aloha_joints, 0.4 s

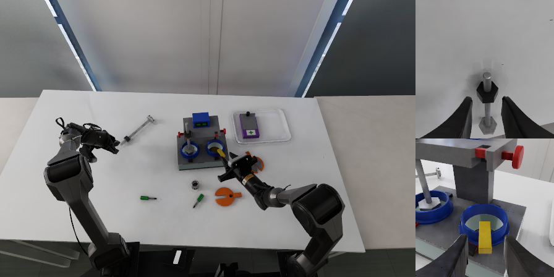R joints 37 103 -30 1 -51 1, 358 -60 117, 80 52 -30, 54 -84 -1, 33. L joints 27 122 -83 -41 49 -89, 447 422 62, 42 -29 -86, 65 76 7, 29. Camera -107 9 960, 55 1 -84, 4 -100 1
[0.466, 2.137, -1.442, -0.708, 0.862, -1.551, 0.29, 0.644, 1.797, -0.518, 0.013, -0.897, 0.017, 0.33]

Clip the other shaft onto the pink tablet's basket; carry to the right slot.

[0.469, 2.189, -1.477, -0.745, 0.869, -1.576, 0.30, 0.644, 1.797, -0.518, 0.013, -0.897, 0.017, 0.34]
